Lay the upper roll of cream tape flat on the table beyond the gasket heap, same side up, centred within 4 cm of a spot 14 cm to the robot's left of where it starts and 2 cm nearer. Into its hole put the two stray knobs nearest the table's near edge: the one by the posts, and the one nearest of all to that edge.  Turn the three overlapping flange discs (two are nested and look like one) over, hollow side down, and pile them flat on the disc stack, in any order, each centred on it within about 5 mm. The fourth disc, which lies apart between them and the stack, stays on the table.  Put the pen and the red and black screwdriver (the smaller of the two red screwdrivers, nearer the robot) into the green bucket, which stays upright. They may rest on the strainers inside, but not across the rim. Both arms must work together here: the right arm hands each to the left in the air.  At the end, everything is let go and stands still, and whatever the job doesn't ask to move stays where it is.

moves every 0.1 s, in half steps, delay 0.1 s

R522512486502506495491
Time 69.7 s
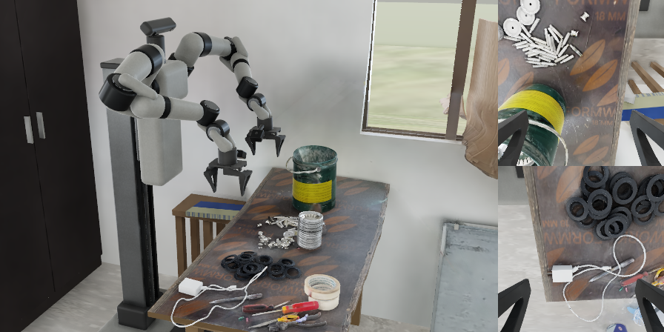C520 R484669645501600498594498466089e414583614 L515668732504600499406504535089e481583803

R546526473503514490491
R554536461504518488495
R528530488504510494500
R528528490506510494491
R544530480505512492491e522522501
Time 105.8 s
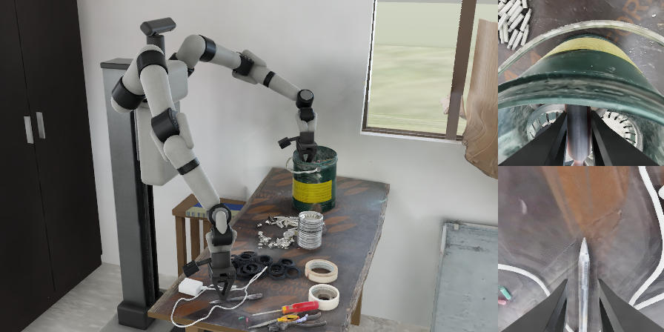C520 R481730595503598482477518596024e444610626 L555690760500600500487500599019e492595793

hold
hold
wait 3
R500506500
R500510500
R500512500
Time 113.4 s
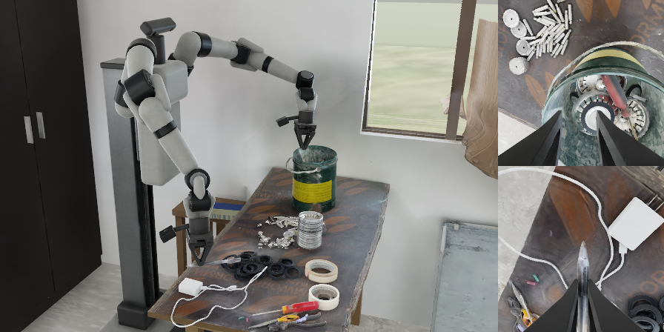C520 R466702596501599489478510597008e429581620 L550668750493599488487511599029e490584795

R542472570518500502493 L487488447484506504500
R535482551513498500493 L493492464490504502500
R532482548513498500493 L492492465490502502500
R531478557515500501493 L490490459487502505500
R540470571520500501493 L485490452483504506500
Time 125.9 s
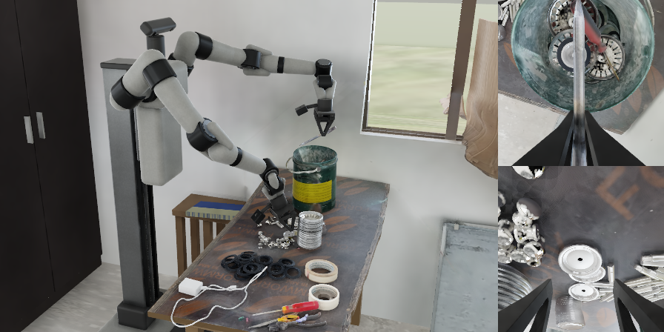C520 R536726700535593512466501594051e465625656 L571658761500600499497501600009e500589781

L499506503
L498506501
L499504503
hold
hold
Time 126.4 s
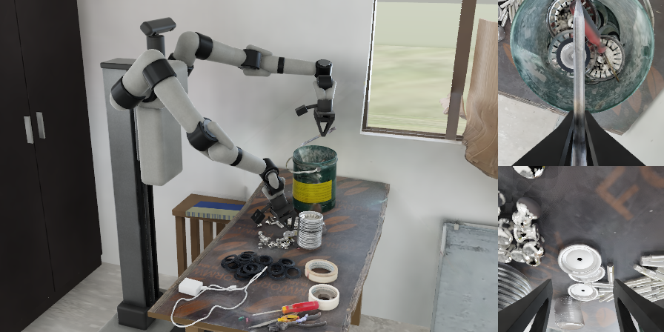C520 R536726700535593512465501594051e465625656 L571659761499600499497501600009e500590781

hold
hold
R500506500 L499526503
R502512499 L499552504
R500514500500500500505 L492572503
R499516503500500500505 L492574503
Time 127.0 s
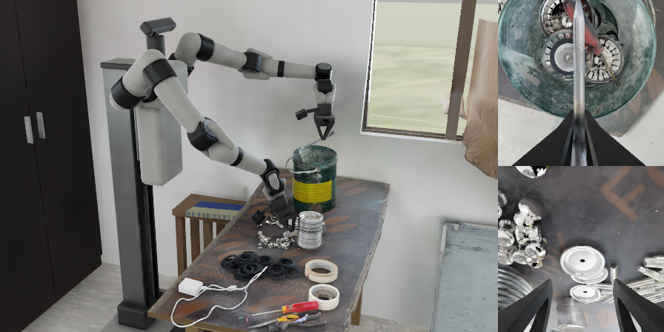C520 R536726700535593512466501594052e466625657 L571665763500600501497499600009e500594782

R499516503 L496562495
R499514503 L498552494
R501508502 L501536491
R501504504 L501528491
Re505492509 L501524491e501504496
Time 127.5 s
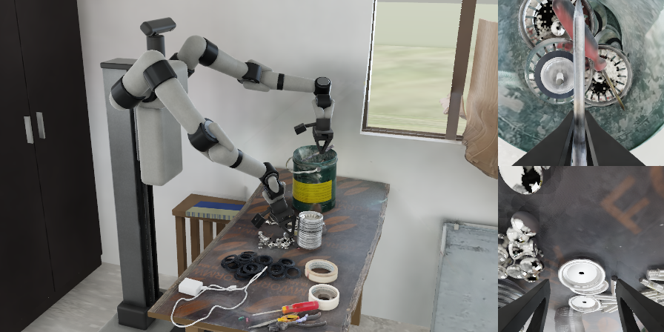C520 R536729700535593512466501594055e466626659 L570678763499600501497499600009e500603781

Re506490506 L496524495e499500498
L499518496
R506496498 L505508496
L504508492
L499514496
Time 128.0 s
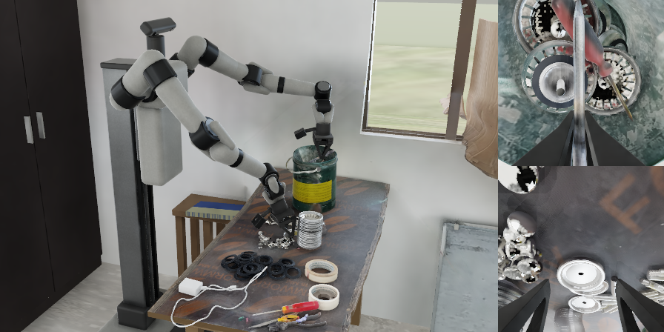C520 R536730700535593512466501594055e467625660 L570682763499600501497499600009e501605780

L499514496
L501512496e501496497
L502506495e501490497
L502502493
L504496492
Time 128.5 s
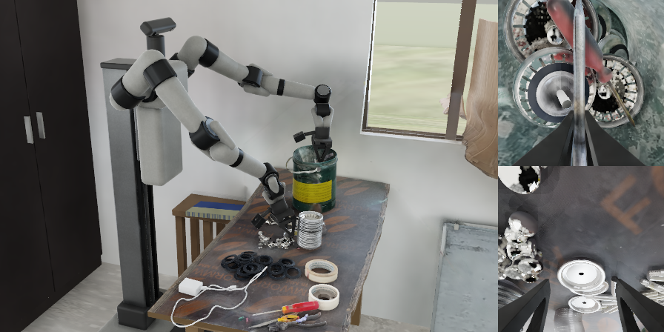C520 R536730700535593512465501594055e467625660 L569686764498600500497499600009e501606779

L504494492
L504496494
L504494494
L503496497
L504496499
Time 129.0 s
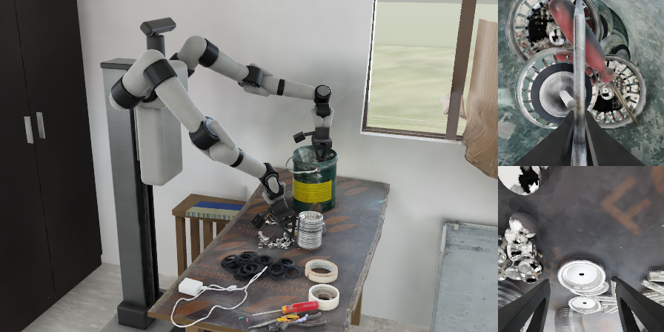C520 R536730700535593512466501594055e467625660 L569686763498600500497500600009e501606778

L501498497
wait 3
R501502502
hold
R499506503
R499510503
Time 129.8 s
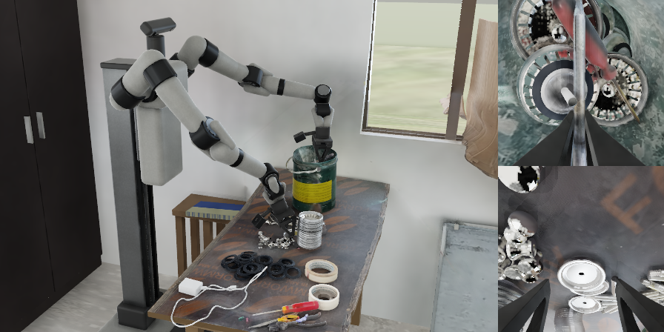C520 R536730700535593512466501594055e467625660 L570685763499600500497500600009e501605778

R500512500
R498512501
R499508503
R499506503 Le500486500
R501504502502500499478 L500500500499500498514e500486500
